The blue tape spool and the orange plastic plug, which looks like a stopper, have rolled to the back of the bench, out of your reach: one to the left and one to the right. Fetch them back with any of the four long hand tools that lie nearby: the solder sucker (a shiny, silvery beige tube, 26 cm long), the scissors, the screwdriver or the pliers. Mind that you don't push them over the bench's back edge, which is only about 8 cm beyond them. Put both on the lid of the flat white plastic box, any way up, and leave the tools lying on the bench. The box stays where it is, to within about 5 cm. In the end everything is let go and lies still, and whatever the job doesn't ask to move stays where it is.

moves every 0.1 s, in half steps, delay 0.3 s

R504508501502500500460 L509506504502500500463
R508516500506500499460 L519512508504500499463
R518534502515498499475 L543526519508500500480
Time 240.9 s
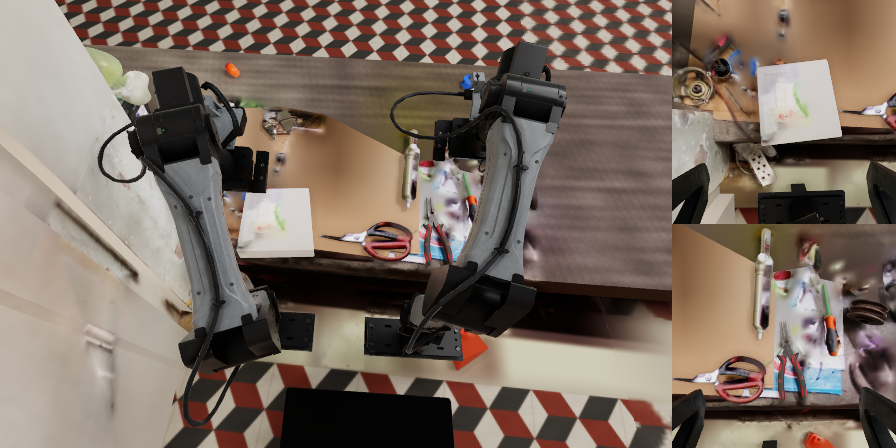C561 R567638368508588546600495493098 L460632350508588547599498487098

R526538503525496499500 L558534528515498499500
R535548509535494497500 L581544543521496498500
R539554518544490496500 L589550554527490495500
R542560527550488496500 L601554569534484494500
R544556533554484492500 L605554578538480493500
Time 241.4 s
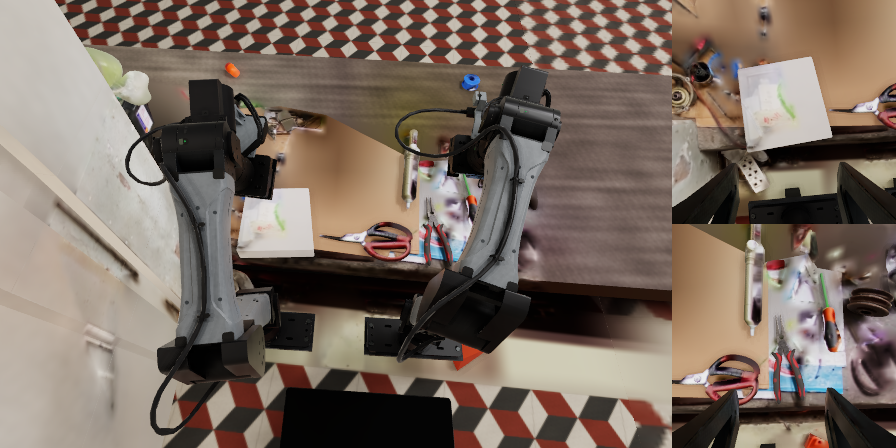C561 R571649365508588548599496490056 L471640351512587547598498479062

R546548538557484491500 L610550585543478490500
R545542539557482489500 L613546590545476489500
R543536539558482487500 L616544592545478487500
R541532539556482487500 L621542591544480484500
R540526536554482484500 L619538587544482482500
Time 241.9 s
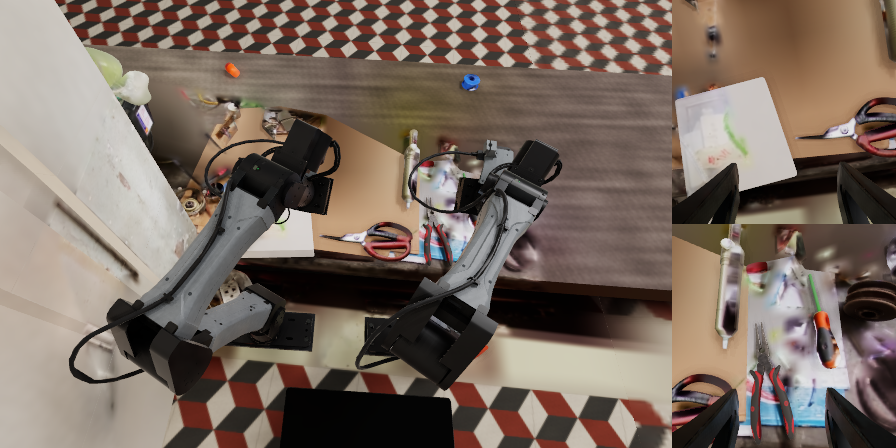C561 R581670364507577564599500488056 L495657358514581557596502474062

R540522534552482484500 L622536583544486482500
R539522532548484485500 L623536579544488482500
R535520529545484487500 L626536576544490482500
R533514527544484484500 L630536575544492482500
R534510525542486484500 L632538573542494482500
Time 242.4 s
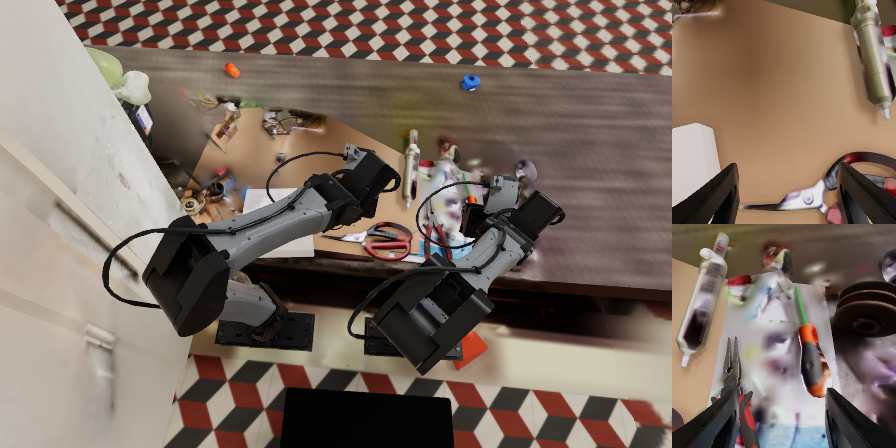C561 R588686366507560579600502491056 L519674370513570570597506476062

R528504522538486483500 L625528569540494481500
R524498521536488485500 L619512568541494479500
R519488518532488484500 L597488558537494479500
R513484515525490487500 L573482545530496481500
R506478511518490489500 L541474530523496488500
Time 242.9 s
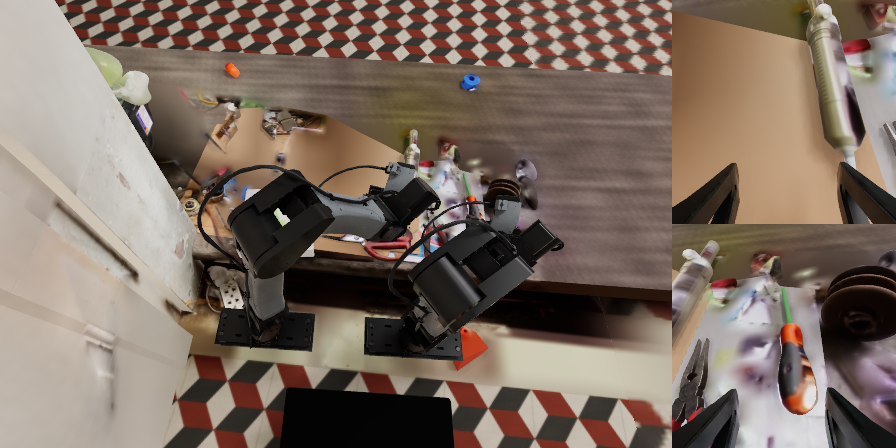C561 R594695368505547588600502493056 L542691380515557581597507477062

R500478510514492493500 L524474521516496493500
R497484505511494496500 L514478513511496496500
R495488505509494498500 L510484510509498498500
R493492503506494499500 L507490505508498500500
R493494503504494501500 L507492505506498499500
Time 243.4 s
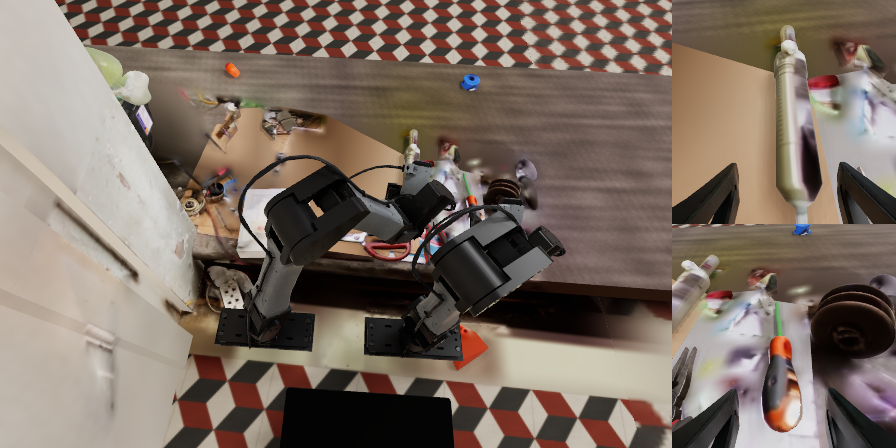C561 R597694369506539592600496495056 L550691384518547586598503478062

R494496501 L505494503
L504496503
L502496502
hold
hold
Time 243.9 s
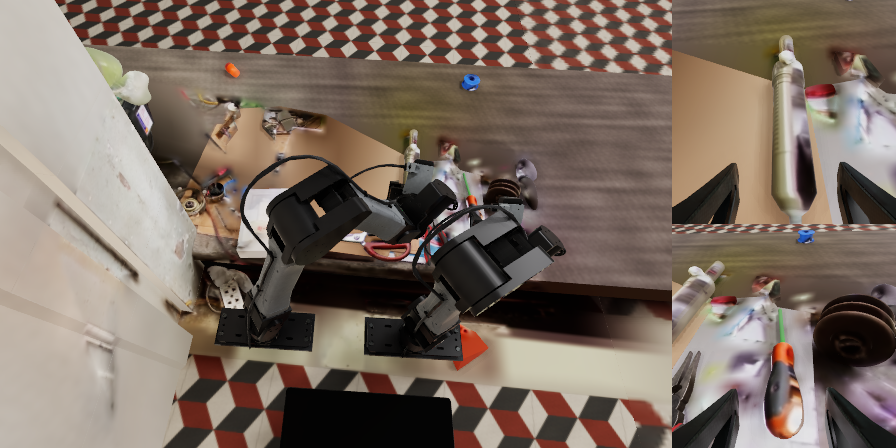C561 R596693370504537593600496497056 L551690385517545588598503479062

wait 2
R504510503 L504512503
R505520507 L505522505
R506540513 L508542512
R506548522 L509556518
R506550524 L508556522
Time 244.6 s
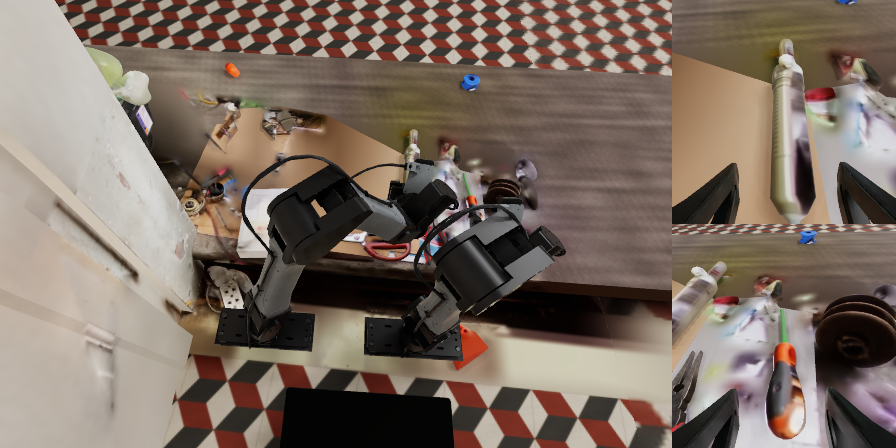C561 R596694370503537593600497498056 L551690385517544588598503480062

R505542525504502493500 L508550522
R510524522506504491500 L504530521
R513512519506504491500 L504516521501500494500
R511500514504506493500 L503504515
R510496510503504495500 L504500511
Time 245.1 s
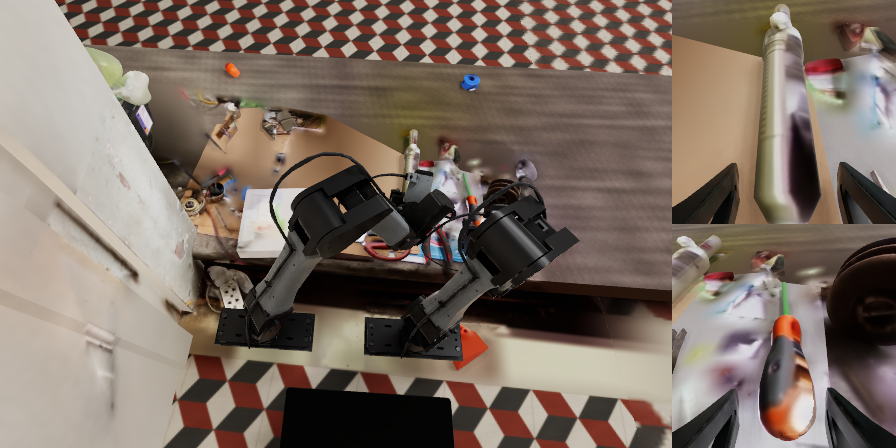C561 R595706373501538593600500500056 L553703387516545588598506479062

R507494507501504496500 L500502508
R505498505 L499504506
R503500505 L497504505
R503500505 L497506505
R503500505 L497504504
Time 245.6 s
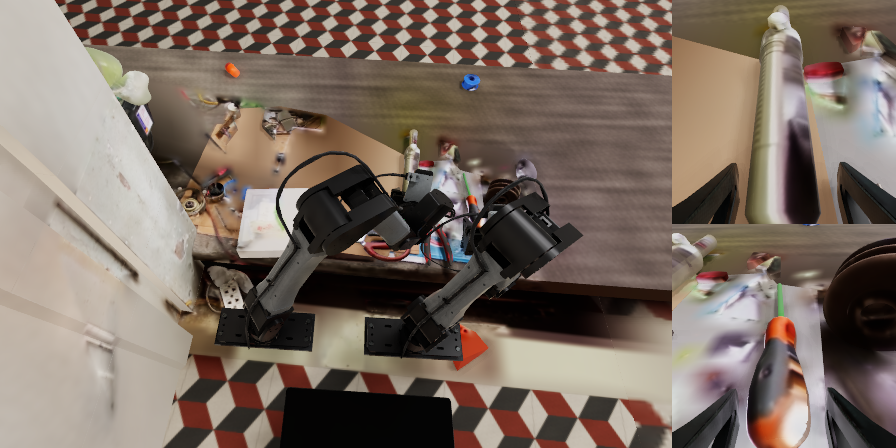C561 R596706374502536593600496499056 L554703389517544588598504480062

L498504502
hold
hold
hold
hold
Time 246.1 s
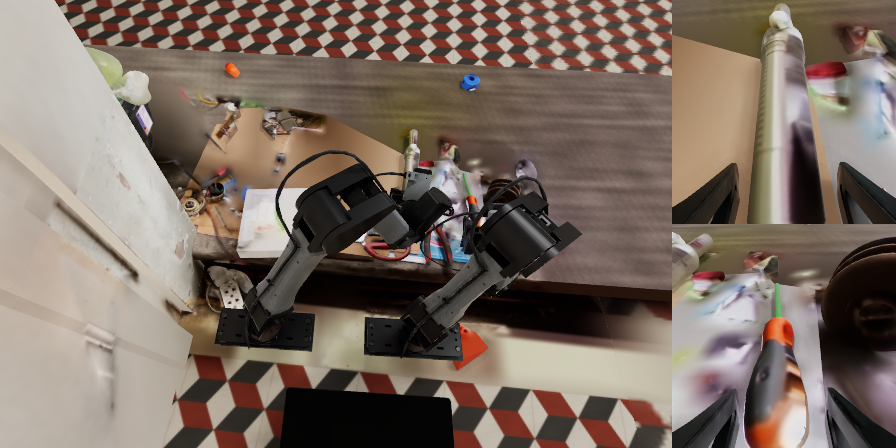C561 R597706374504536593600496498056 L553703389517545588598503479062

hold
R500498500500500500460 L498502500500498500460
R500498500500500500460 L498502500500498500460
R500498500500500500464 L498502500500498500460
R500498500502500500466 L498502500500500500463
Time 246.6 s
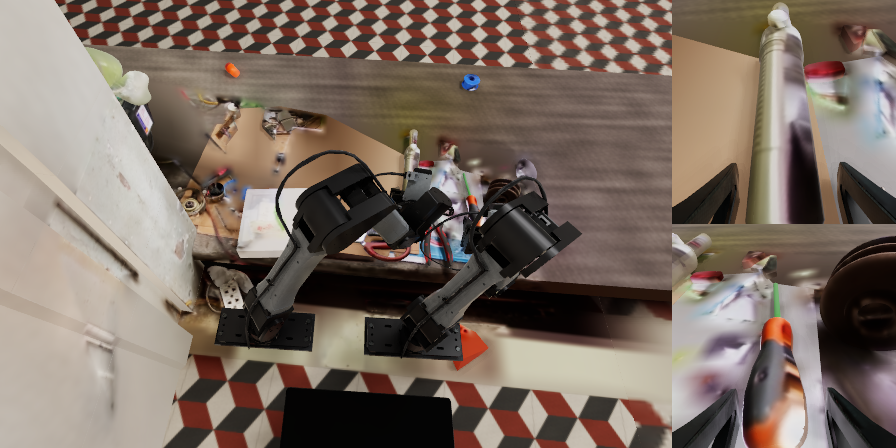C561 R597706374504536593600496497037 L553703389517545588598503479043

R500500500502500500466 L498502500500500500463
R500498500500500500466 L498502500500500500463
R500490500 L496490499
R500482502 L494478501
R501460506 L478454508
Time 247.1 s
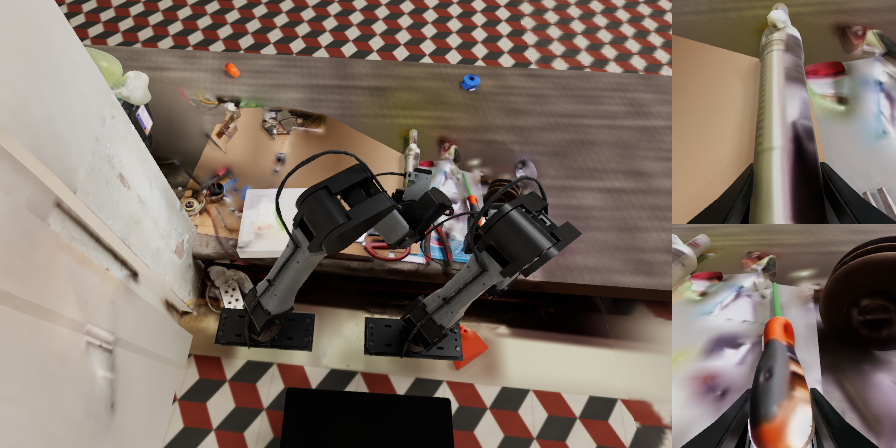C561 R597706374504536593600497497035 L553703389517545588598503479038

R500438510 L460430515499500504490
R502416529 L427404530
R506406544 L410382545503500505490
R508410571497504504490 L387388557502502509490
R512418586495506507490 L376406561502506513490
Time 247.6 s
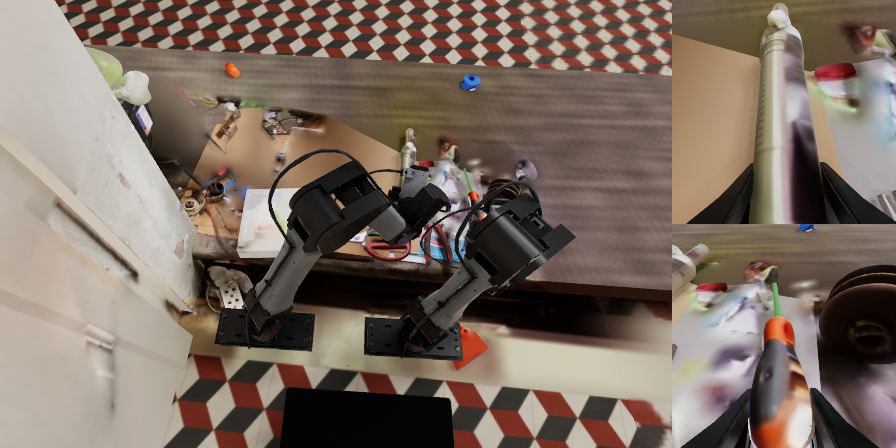C561 R597698376504535593600495497035 L548699392515547587598505480038

R520438608492510509490 L364436561498508520490
R531448620492514509490 L359456562497512524490
R547470632491518506490 L359468564499514524490
R557494636490520508490 L359472566501516525490
R562506639489522506490 L362470569503518525490
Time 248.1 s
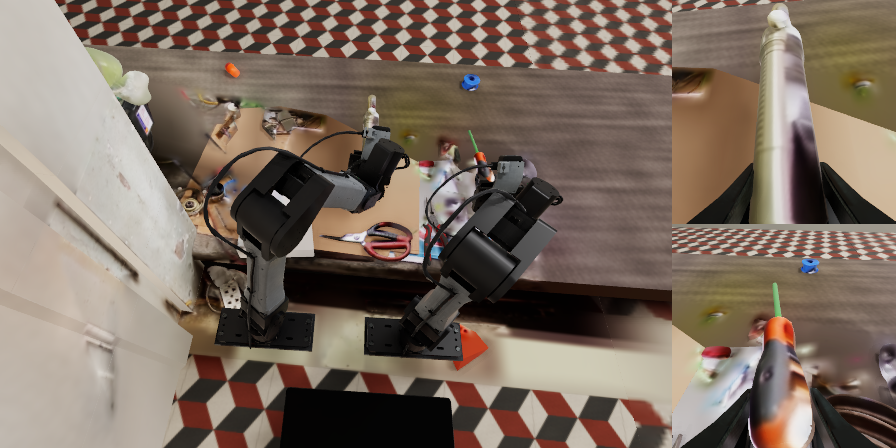C561 R598680396503534594600493499035 L519684407507548587598511486038

R566506641491522504490 L368464572506520524490
R565504643494522501490 L370458578508520524490
R568504642496520501490 L373454587509520524490
R567514637498520500490 L372458591508520524490
R567524636498520500490 L370466589505520525490
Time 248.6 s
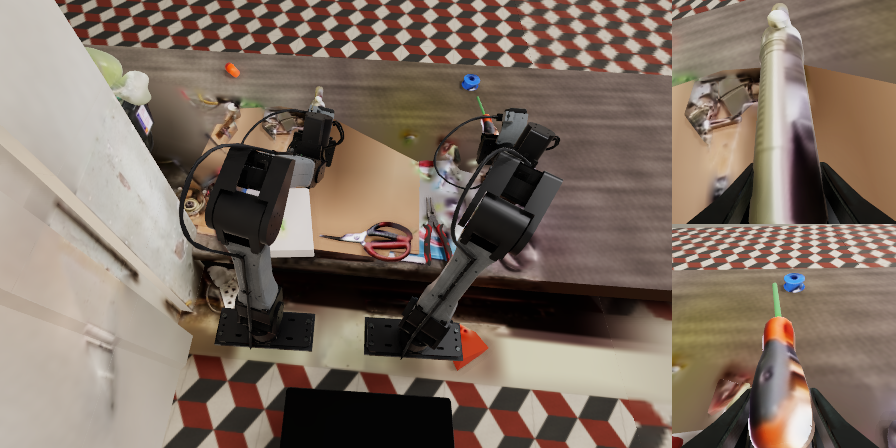C561 R606680423508539592600495493035 L487685419499553584596524485038

R564534629498520500490 L368468588505520525490
R561538624500518500490 L368468588505520525490
R554540607500516500490 L366468588505518527490
R549540593498516500490 L365466587505518527490
R538546565496512501490 L365468585505518527490
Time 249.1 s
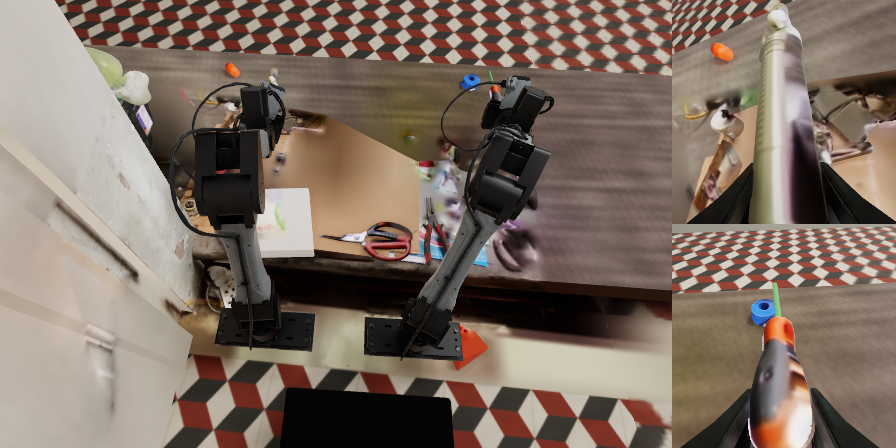C561 R618684452517538591599494484035 L453684436493553584591538484038

R528552546494510501490 L367470584503516525490
R516560522491508504490 L379482578500516520490
R510564510489506504490 L390492574499516516490
R506554501491504504490 L415510561496516509490
R506540501494504501490 L435526552493514505490
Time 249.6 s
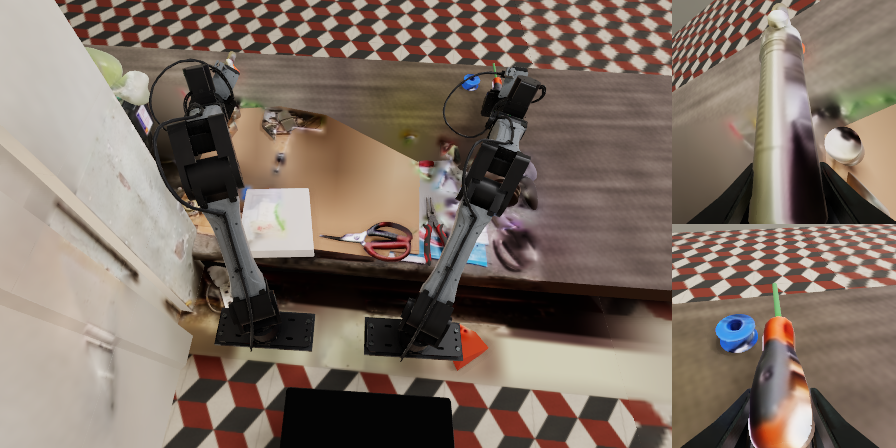C561 R626693469522538590597494478035 L420683453486551585584552482038

R506520501 L462536535490512498490
R507506504 L483540525491512496490
R507498505 L504534511491512494490
R505498505 L511524506495510495490
R505498505 L513506507499508496490
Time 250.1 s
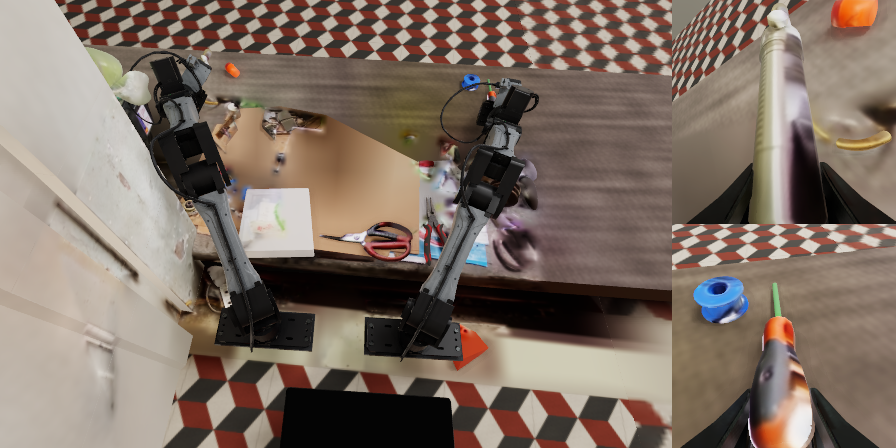C561 R626704468523545586597496477035 L399691464485555582580555477038

R505498507 L513498507501508496490
R505498507 L513498507501508496490
R505498507 L513498505500506498490
R505496507 L513496505500506498490
R505494505 L514496503500506498490
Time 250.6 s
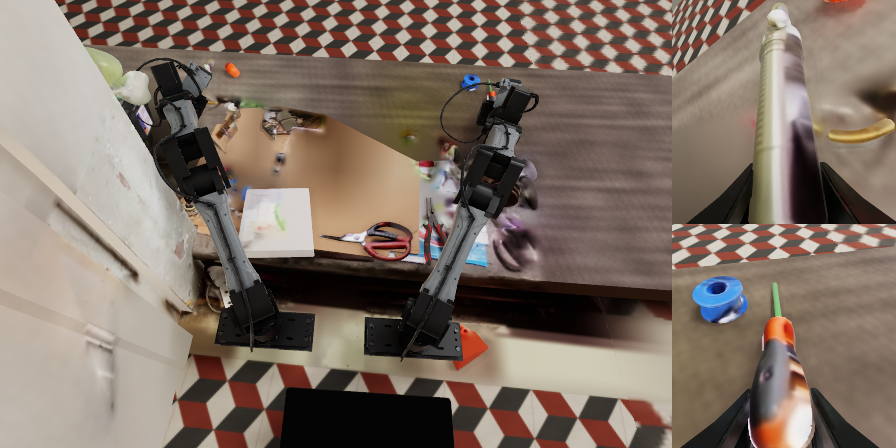C561 R626704468523545586597495476035 L399696465487558581581553475038

R504494503 L514496503500506498490
R502492502 L512496502500506498490
R502494502 L512496502500506498490
R502494502 L512496502500506498490
R500496502 L510498502
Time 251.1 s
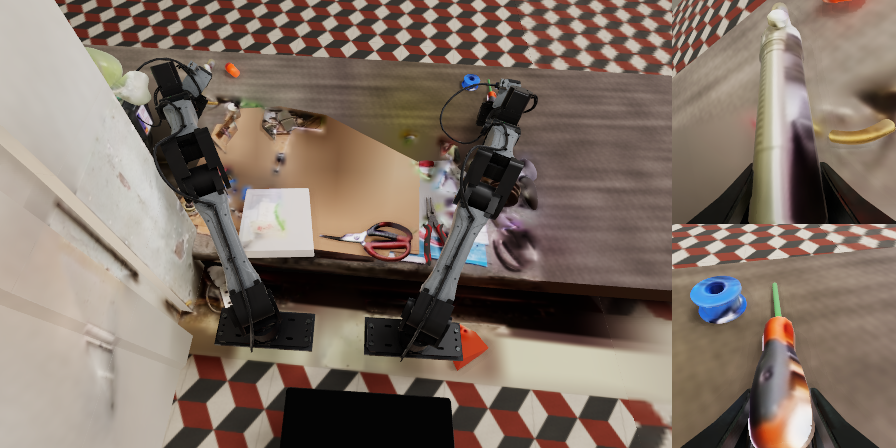C561 R626704469524544587597495476035 L399696465487558581581553475038

L506496501
L504496501
L502496502
hold
hold
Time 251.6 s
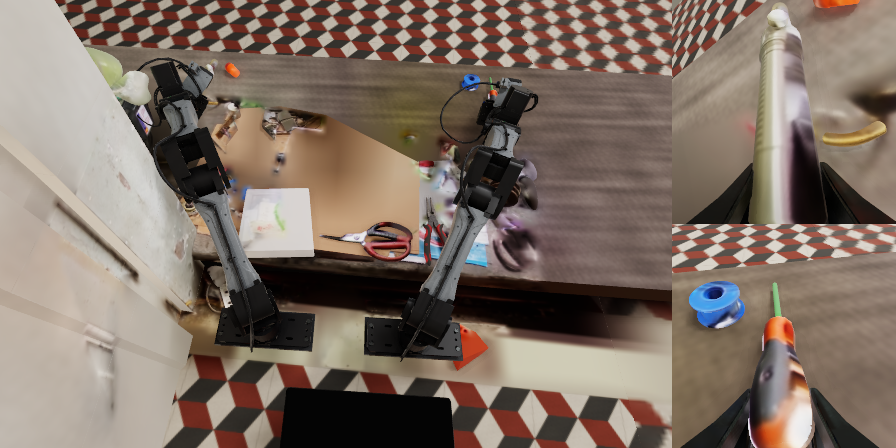C561 R627703469524543587597494476035 L400696465490558581581552473038

L496498501
L496498501
hold
hold
R498500500498498502490 L500498502502502500490
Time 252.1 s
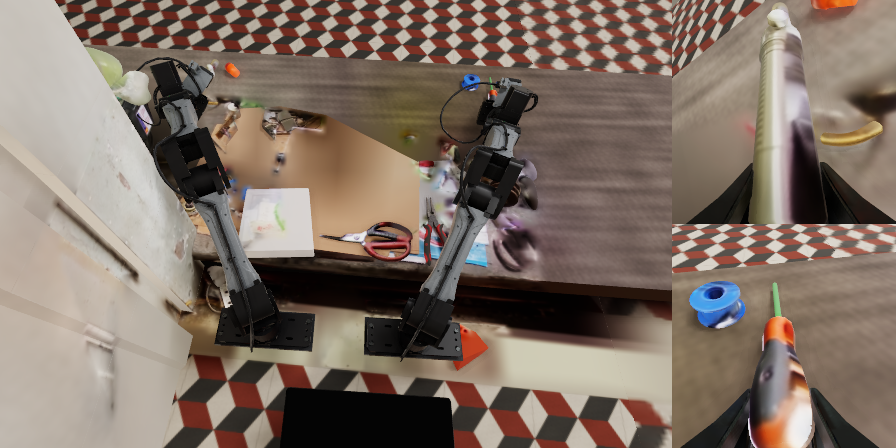C561 R627703469524543587597494476035 L400695465491558581581552472038

R496500499 L502498500500504500490
R490500500498494502490 L509498498500510500490
R484502501498490502490 L515498497500514500490
R473502501498484502490 L523500496498522500490
R465502503498480502490 L529500496498526500490
R456504504496476501490 L538498493498528500490
R453504503496474501490 L542498492498530500490
R447504502496470501490 L547494491496530499490
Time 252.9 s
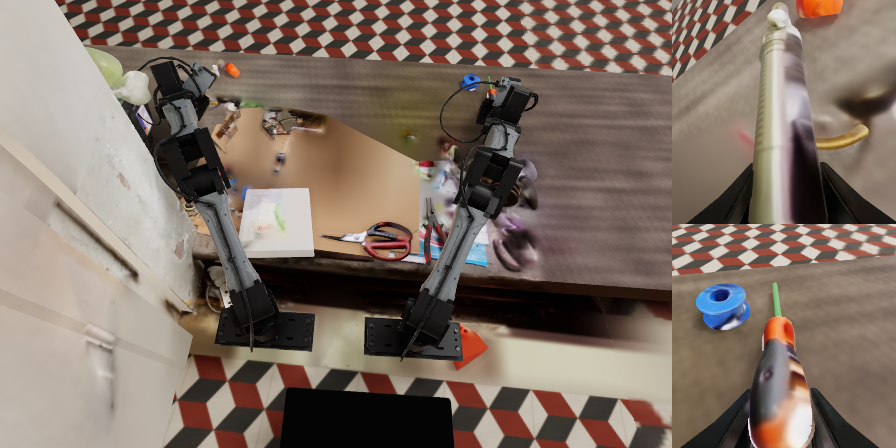C561 R626703470522543588597495478035 L402695465496558581579552466038

R445502501496468501490 L551490488494528501490
R441500499496466501490 L554486484492526500490
R439500498496464501490 L555480480487522502490
R449498498498472502490 L549480481487518502490
R452496497498474502490 L551478479488516500490
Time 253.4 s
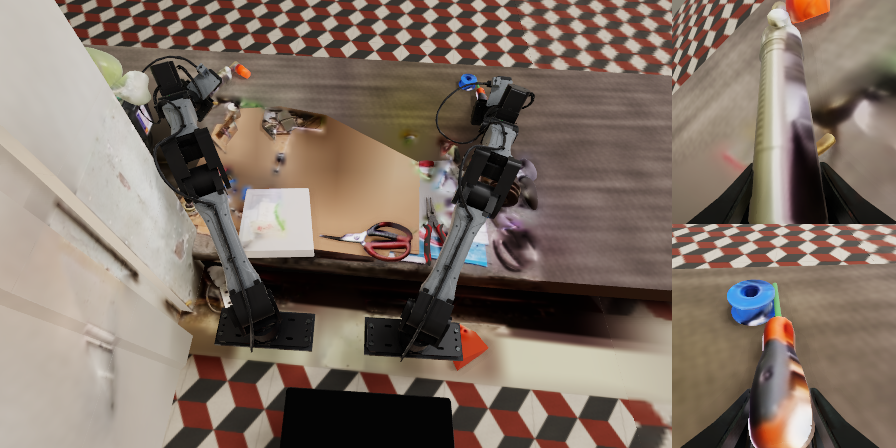C561 R618703471509543590600495493035 L407696465508558581572553454038

R456494495498474502490 L551480481488514500490
R456496493498474502490 L549480481488514500490
R465496493498480502490 L542482482490512500490
R467494493498482502490 L538482481490510498490
R467494493498482502490 L534484482490508498490
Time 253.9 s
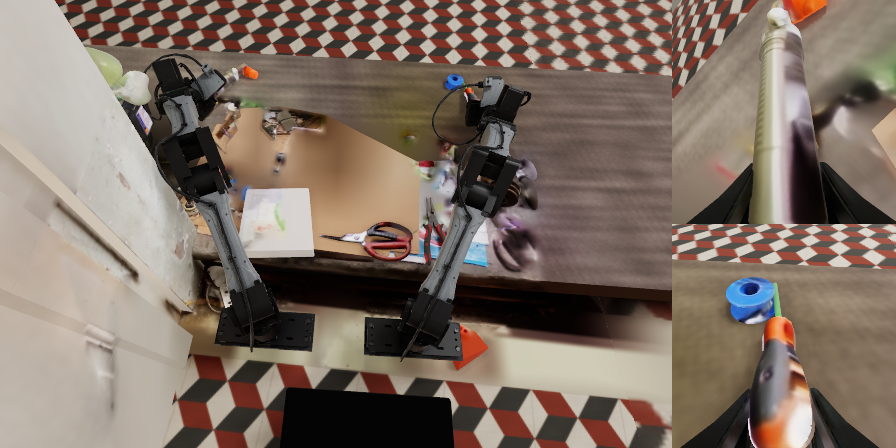C561 R611704472498543590600495505035 L411694464512560579568553449038

R465494493497480504490 L534484482490508498490
R467494491497482504490 L534484482490508498490
R469494492497482504490 L532484484490508498490
R471492492498484502490 L530484483492506498490
R473492493498486502490 L529486485492506498490
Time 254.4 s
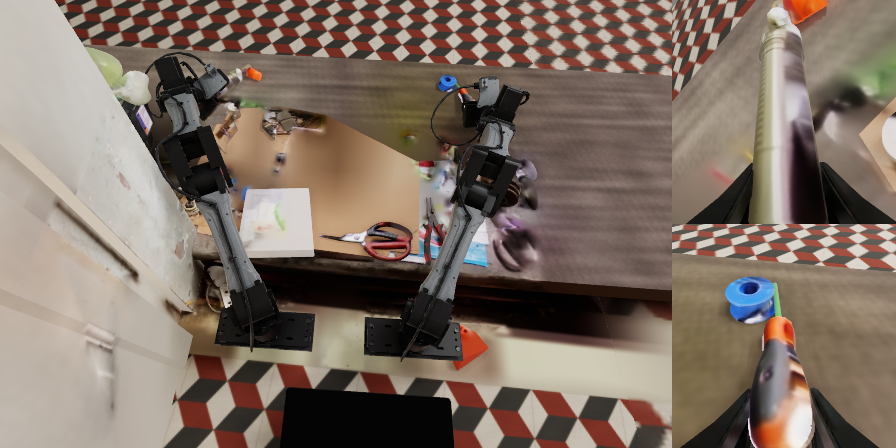C561 R607704472491543590599495513035 L412694464514562578566552447038

R477492493497488504490 L527486485492506498490
R481490494497490504490 L527486485492506498490
R483490495497492504490 L523488486493504496490
R485490495498492502490 L514492491
R485490495498492502490 L503496495
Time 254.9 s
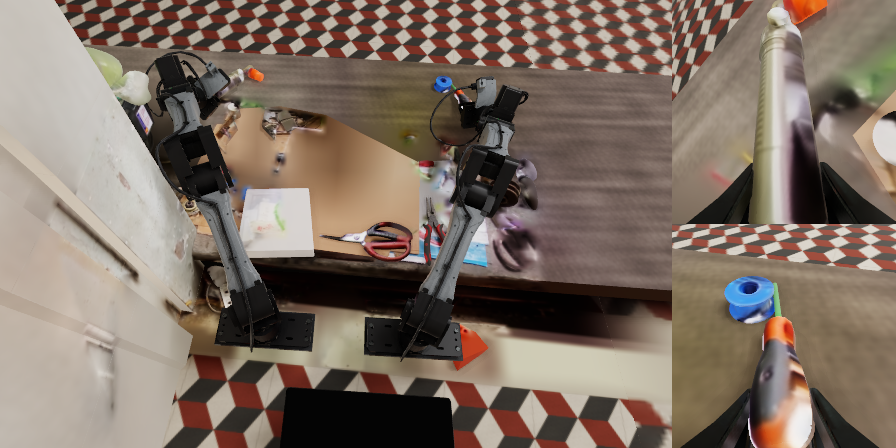C561 R605704472488543589598494517035 L414693463515563576566552445038

R487488495500494502490 L494498499
R491488496 L494498501
R493490496 L492498500
R496490497 L494498501
R498490498 L494498501
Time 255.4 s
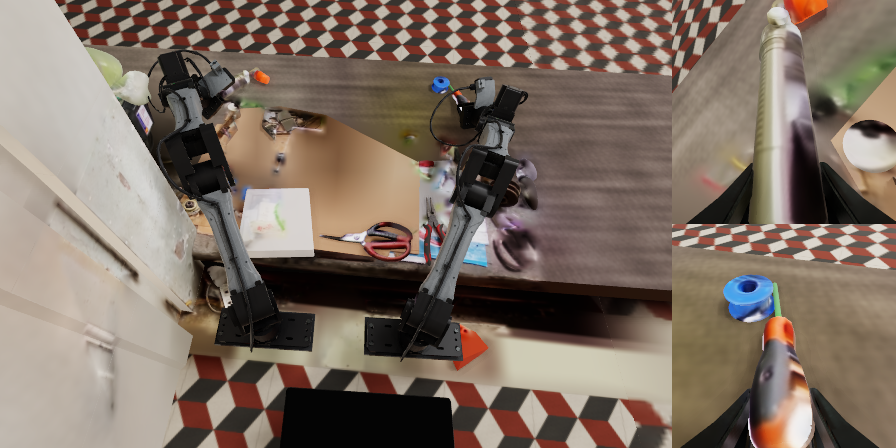C561 R604705472485544589598495519035 L417692462517565574565549442038

R498490498 L496498501
R500490498 L498498502
R502492500
R504492503
R504492503
